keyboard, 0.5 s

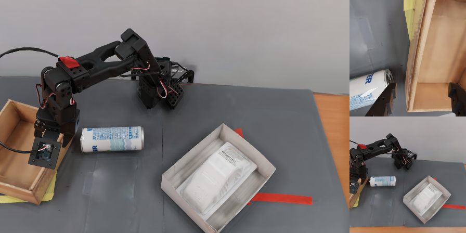R -174 578 320, -13 98 -15, -98 -12 13, 38. Camera 686, 8 83 56, 100 -9 0

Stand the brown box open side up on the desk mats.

> a4 r2 s2 k1 e6 l1 x1
